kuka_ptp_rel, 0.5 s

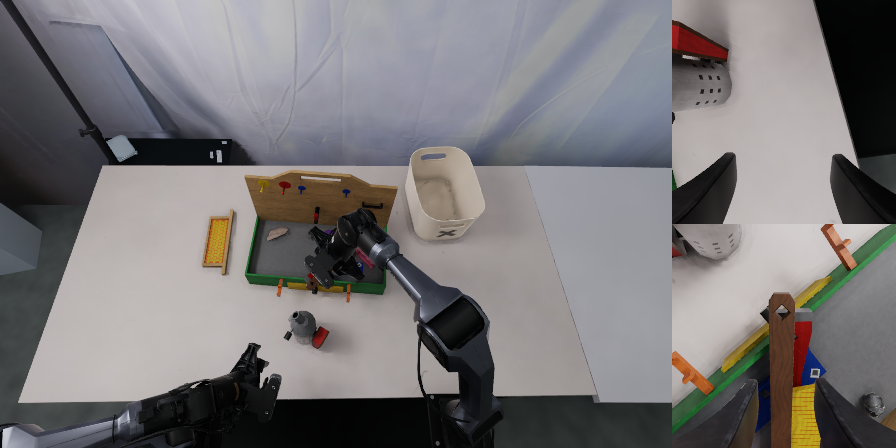R joints 35 118 -97 15 66 -108, 340 -5 137, 2 26 -97, 70 69 20, 35. L joints -71 51 -22 12 47 32, 85 150 117, 26 -27 -93, -89 30 -34, 61. Camera -7 -1 988, 48 -3 -88, -2 -100 2

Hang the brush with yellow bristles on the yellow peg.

R: PTP_REL {A1 0.11, A2 3.05, A3 -1.09, A4 0.75, A5 0.28, A6 -0.37}
R: GRIP(35.2)
L: GRIP(62.3)
